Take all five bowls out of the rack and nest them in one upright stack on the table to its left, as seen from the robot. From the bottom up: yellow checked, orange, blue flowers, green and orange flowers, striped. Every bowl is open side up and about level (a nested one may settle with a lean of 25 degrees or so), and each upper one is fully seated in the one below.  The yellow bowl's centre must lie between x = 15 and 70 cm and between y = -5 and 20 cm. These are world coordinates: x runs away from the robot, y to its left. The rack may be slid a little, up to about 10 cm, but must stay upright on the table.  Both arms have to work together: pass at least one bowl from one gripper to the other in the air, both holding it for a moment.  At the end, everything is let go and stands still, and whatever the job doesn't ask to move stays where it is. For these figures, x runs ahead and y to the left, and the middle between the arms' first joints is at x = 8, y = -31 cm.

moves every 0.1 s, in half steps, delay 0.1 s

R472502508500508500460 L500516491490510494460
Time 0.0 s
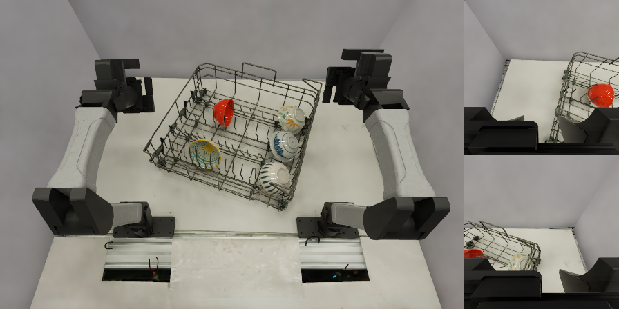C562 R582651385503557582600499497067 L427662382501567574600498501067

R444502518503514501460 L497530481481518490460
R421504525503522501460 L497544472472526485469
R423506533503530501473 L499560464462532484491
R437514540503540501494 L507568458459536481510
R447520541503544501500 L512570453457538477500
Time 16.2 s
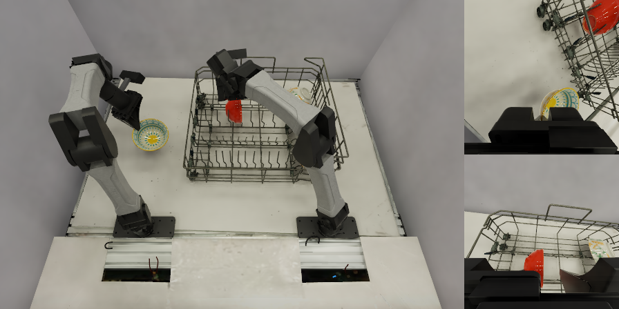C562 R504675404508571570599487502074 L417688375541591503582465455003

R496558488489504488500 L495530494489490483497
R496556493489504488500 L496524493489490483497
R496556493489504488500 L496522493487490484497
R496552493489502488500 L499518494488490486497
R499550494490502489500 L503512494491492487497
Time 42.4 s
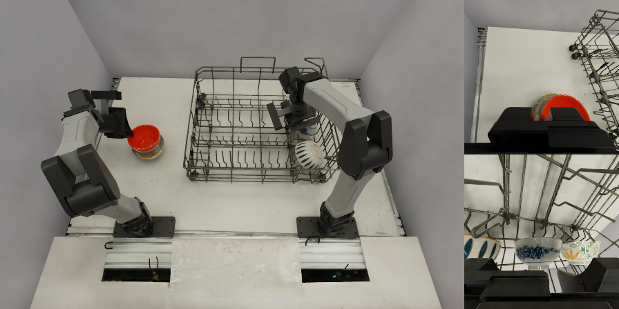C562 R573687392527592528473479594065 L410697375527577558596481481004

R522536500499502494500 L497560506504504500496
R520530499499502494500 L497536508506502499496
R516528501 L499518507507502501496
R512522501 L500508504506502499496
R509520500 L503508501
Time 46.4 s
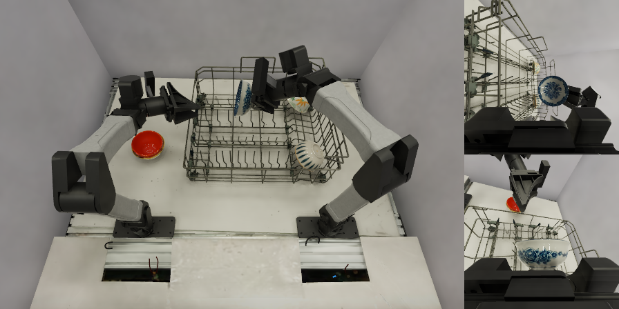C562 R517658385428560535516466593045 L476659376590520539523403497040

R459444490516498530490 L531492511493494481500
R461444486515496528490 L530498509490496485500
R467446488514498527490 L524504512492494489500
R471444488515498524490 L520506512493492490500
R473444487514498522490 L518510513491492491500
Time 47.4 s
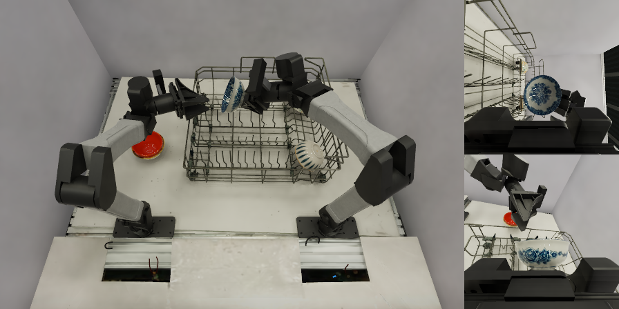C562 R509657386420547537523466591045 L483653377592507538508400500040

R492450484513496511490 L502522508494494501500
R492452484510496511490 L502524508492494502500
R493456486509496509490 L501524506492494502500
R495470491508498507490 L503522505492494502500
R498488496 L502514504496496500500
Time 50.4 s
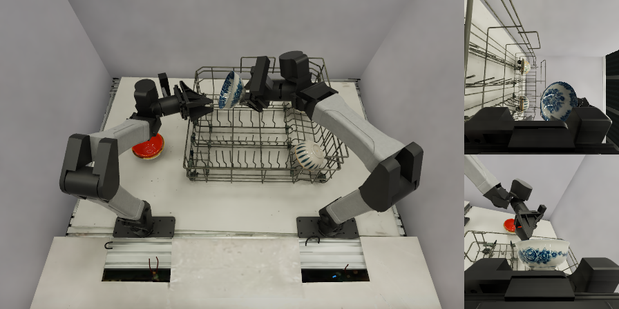C562 R508651384417540538523462590045 L490661381594508533506400508040

L540478524509512491500
L533468519511506492500
L530470514511502494500
L526480516507500496500
L522490520
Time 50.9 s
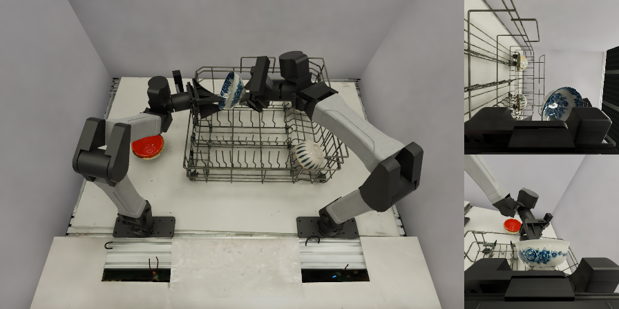C562 R508651384417540538523462590045 L495659382596504527503400505040

L521492523
L519492524504496500500
L516490523504496500500
L513490520504494500500
L508492520504494500500
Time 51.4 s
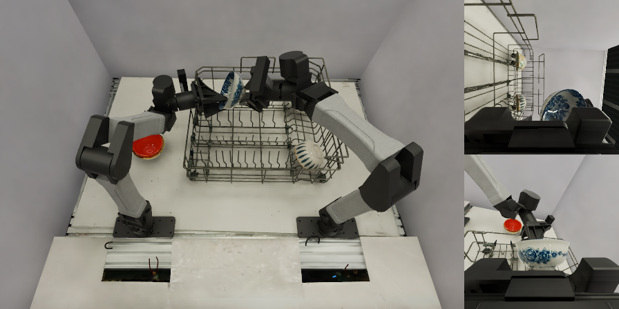C562 R508651384417540538523462590045 L498659383596503527502400504040

L507494517
L504494516502496499460
L501494515502496499460
L501494515502496499474
L500494513502498499495
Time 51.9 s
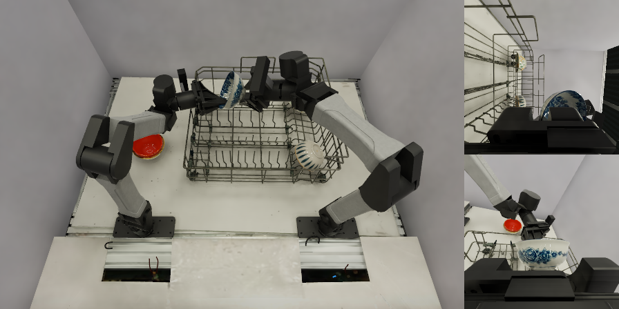C562 R508651384417540538523462590045 L498659383596504528503400504003

L500490513
L500490513
L501490511
L501490511
L501490511
L500490509
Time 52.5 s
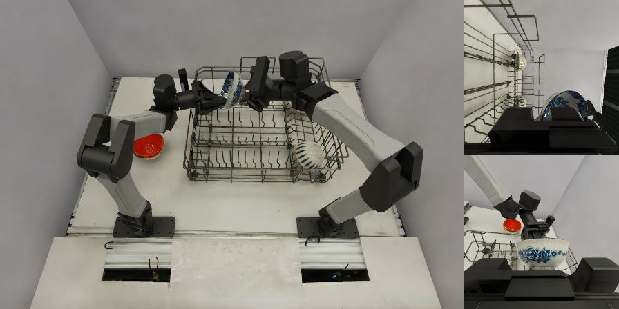C562 R508651384417540539524462589044 L498659384596504527503400504003

L501490506
L500492504
L500492504
L500492504
L500492504
R498502496 L499492503
R498502496 L499494503
R498502496 L501494502
R498504496 L501496502
R498504496 L499496503
R497504495 L499496503
R498504496
R498504496
R498504496
R498504496
R498504496
R498504496
R500504496
R498504496
R500504496497498499515
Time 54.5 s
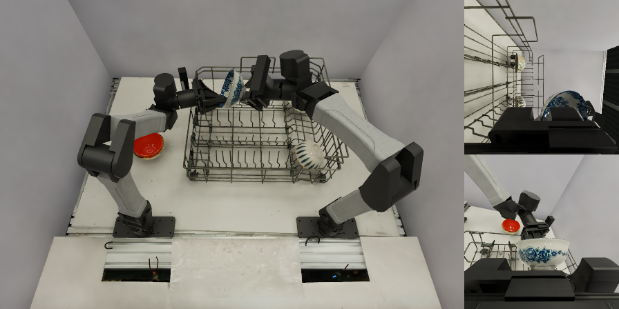C562 R508650384417540540524461589044 L498659384596503528502400504003

R502504495497498499515
R502504495497498499515
R504504498
R532518510499502489500 L475504491504500512497
R557532518501502481500 L452504486502500521497
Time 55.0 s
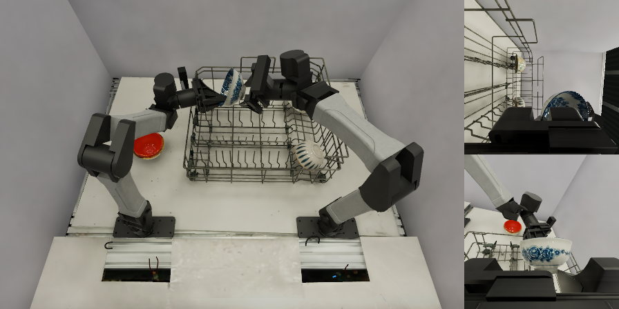C562 R508650383416540537522462590059 L498658385596504529502400504003

R565538520501502477500 L444504484501502524497
R574538538505506466500 L425504482501504531497
R577534557511508456500 L419520470497508538497
R582530570517506446500 L414536452491514543497
R590532573519508441500 L410542441486518543497
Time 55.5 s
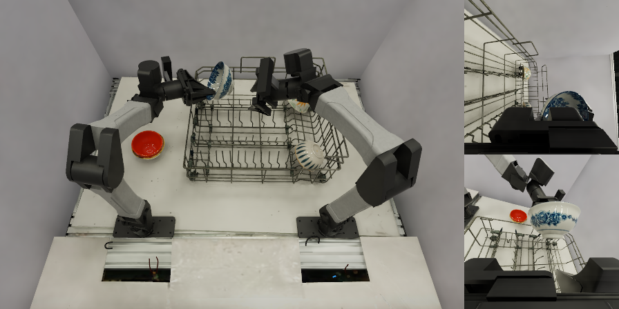C562 R516656386421553531511463592059 L484654390590519539521402498003

R599538573520508435513 L412544431484520542497
R603542573519510432513 L413540424483522541497
R608542572519508432508 L415538420482522539497
R610540573519508429500 L416538422481520537497
R614538571519508429500 L419542427480518535497
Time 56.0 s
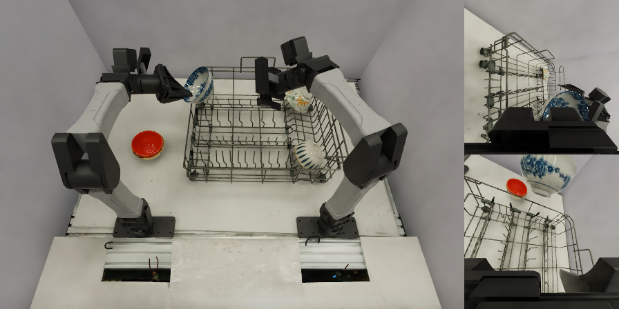C562 R527663395440573532496457590071 L465655386580544540550413497003

R614534571521508428500 L421548431477516534497
R615530573521506428500 L423550434476514533497
R618528574521506428500 L425546438478514532497
R618524576521506428500 L428544440480514531497
R620522575521506428500 L432544443482514530497
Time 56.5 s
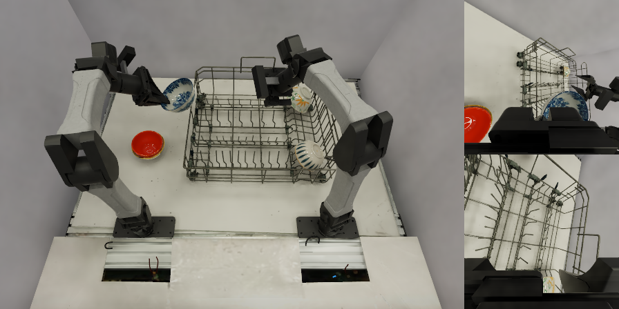C562 R540671404466587534479457588071 L447660382564567538572431499003

R622520574523504427500 L440554446482512530497
R625518575523504427500 L444560448483512529497
R626514572522504430500 L453568452484512526497
R621514568522504434500 L463570454486510521497
R608508561521504441500 L476566454486510516497
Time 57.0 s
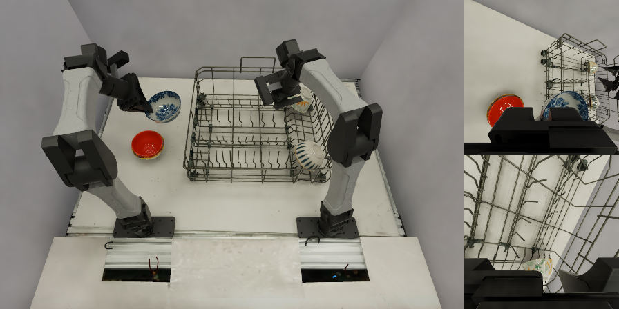C562 R555678413495592538462463585071 L432670377543584534588453502003

R597506553521504449500 L486552460492510511497
R588504547517504455500 L493538470497510506497
R579502543516506462500 L500530473497510504497
R572500539516506465500 L504528473497510499497
R565500534515506468500 L508528473496510497497
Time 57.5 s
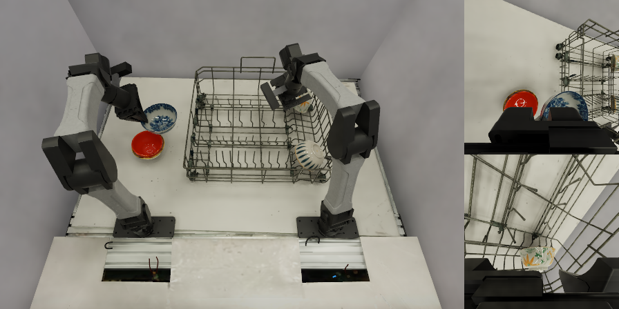C562 R564681417508591542455466583071 L427676376533588534593464503003

R561500531514506470500 L512526471495510494497
R560500529512506471500 L513524473495510494497
R560500529513508473500 L515524472495510494497
R561500527513508473500 L514524470495510494497
R556498525512508476500 L518520470493512490497
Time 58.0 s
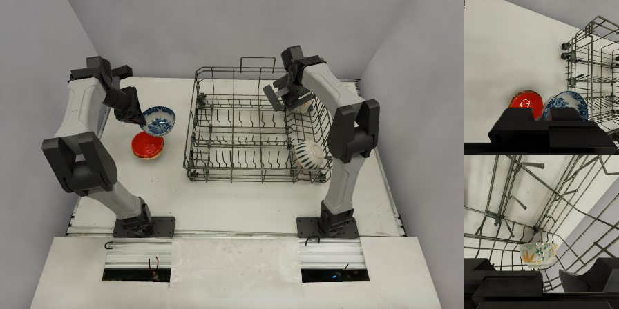C562 R567683418513589543453468582071 L425679375528589535595469503003

R548494522510508477500 L521516471492512489497
R545490522511508478500 L524514472494512488497
R542490521512508480500 L524512472493512486497
R540490520512508480500 L525514474493512486497
R540490520510508481500 L525512471491512487497
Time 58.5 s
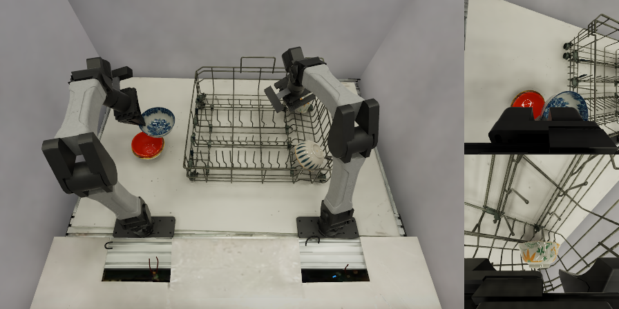C562 R569683419515588544452468581071 L425679375528590534595470502003

R538490516510508484500 L525510474493510486497
R532492510507508487500 L523504479494508488497
R521494505505506488500 L519500485496504488497
R510496502503504492500 L513496491498502492497
L507496496
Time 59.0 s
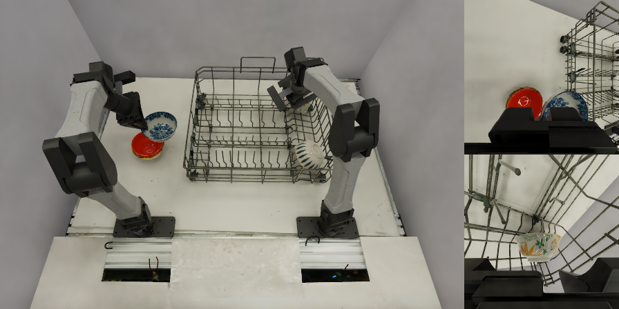C562 R573682421523585547453468582071 L428680372534589531593465499003

hold
R496502497
R496502497
R496502497
R496502497
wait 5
R499510498499502503500 L470512502
R500518496500504504500 L443522503
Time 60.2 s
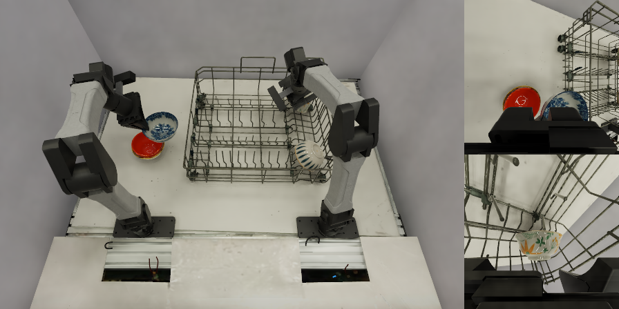C562 R574682421524585547453468582071 L428680372535589531593464499003

R500526496498506505500 L420532503499500503497
R500528504501504506500 L420550503
R501524515503502505500 L429558503498506501497
R500522518505502504500 L446552505500508500497
R499522521505502504500 L464564505502508499497
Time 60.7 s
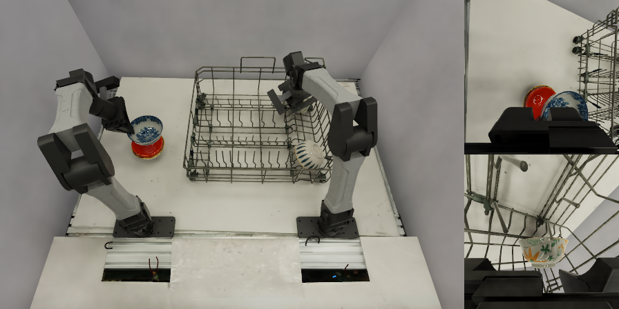C562 R574688421524586545454470583071 L411687371531590531594466503003

R504522521505502504500 L480578506501508497497
R507522521505502504500 L496578505501508497497
R509522522 L499570507
R507518519 L498544513
R504512516 L498526514
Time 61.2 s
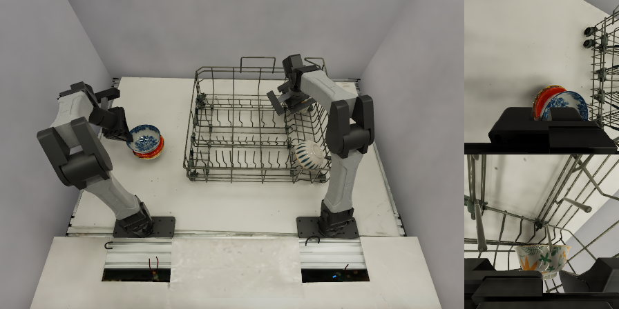C562 R575691423524586545455468584071 L409698371532590530594466500003

R501510511 L499516512
R500508509 L503514505
R499506507502498504460 L503512501498500496514
R498504505502498504460 L504510498498500496514
R497506504500498504460 L504510498498500496514
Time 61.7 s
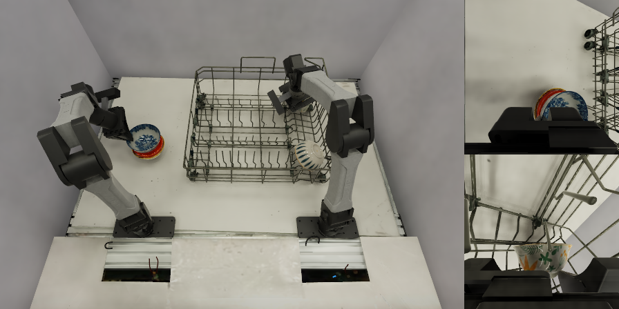C562 R576690424527584547455467583052 L409698372533589532594466499020

R493510499497496508460 L498512496
R489486497496496509460 L486482487
R484462495497496508460 L475450474
R477424487495496521490 L477408474
R474386484497498533490 L484378477497502499500
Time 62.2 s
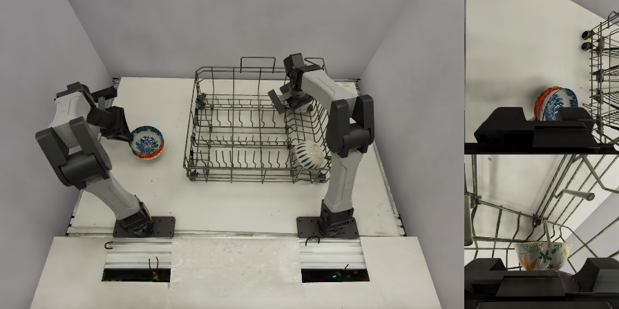C562 R574688422522588543455470584052 L406690371534588533593464500018

R475364482502500542490 L523392484498502488522
R476362476505504545490 L557420479494502476522
R483384468502504542490 L573456476491502469513
R477390456500504543490 L587470482490500463500
R470384450502504546490 L595468496493498461500
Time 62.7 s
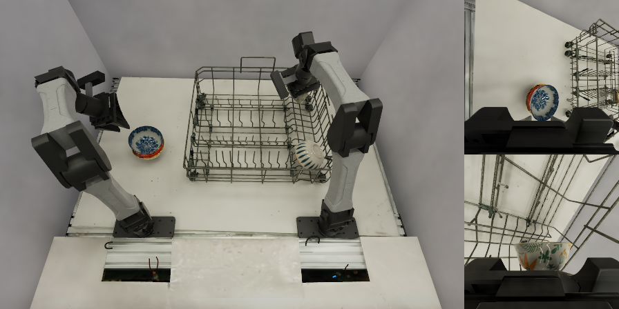C562 R570673421504592540464464586052 L412677370544584533589454499040

R471394457506502542490 L581472500496498466500
R463396454507502544490 L586472500497496463500
R459396451506504546490 L589472501498494461500
R462398457509504543490 L579476500498496465500
R448398457512504545490 L582474507500496466500
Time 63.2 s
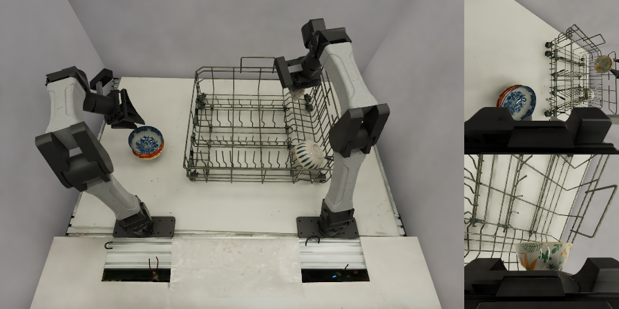C562 R563663413481592536476460589052 L429672371563570532574433501040

R438406451512504548490 L584474510501494463500
R442414454511504542490 L575478510501496468500
R430426453511502544490 L574476511501496468500
R418440450510502545490 L572474517503494467500
R408448453510500545490 L573476514503494467500
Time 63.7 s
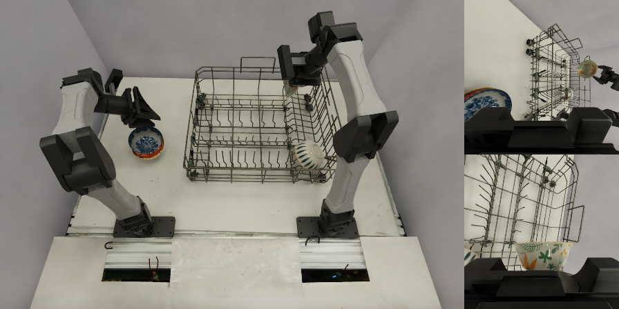C562 R554658404464587534489460591052 L444669372576556534558419503040

R398442461513500547490 L575472515503494467500
R398436469519502549490 L575470518505494466500
R402432472519504549490 L574470520505494466500
R399430471520504551490 L574470520504494464500
R398428472521504552490 L575468522504494464500
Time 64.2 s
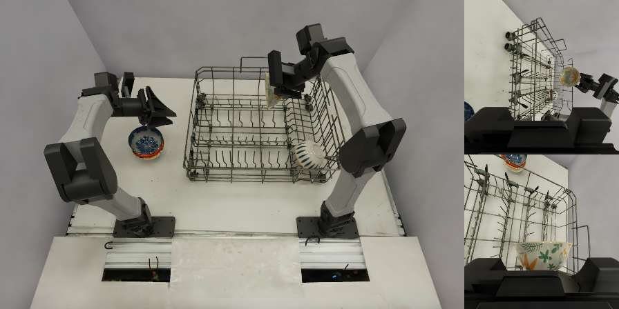C562 R539660396449580532498462592052 L457666372584541535542409504040

R400430473521502552490 L571466524505494466500
R400426473519502553490 L572462526507494465500
R399422476519502553490 L571458528507494465500
R403422478521502552490 L568458526507492465500
R423420486520502543490 L549460524508492473500
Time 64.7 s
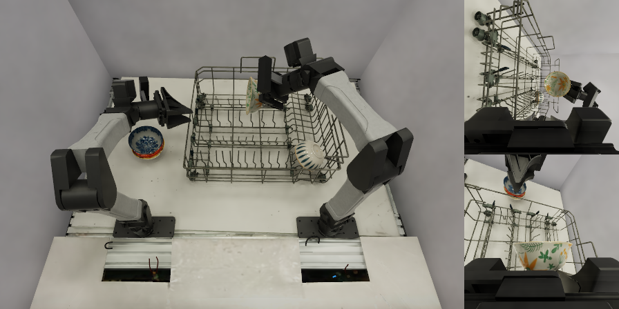C562 R523661388434568533510464593052 L471663374591523535522403507040

R435420491519502542490 L539460523509492477500
R444418496519502537490 L534464525508490480500
R448422491520500535490 L532476522506490481500
R451422487519498533490 L532488517501490484500
R456422489520498530490 L525496518500490487500
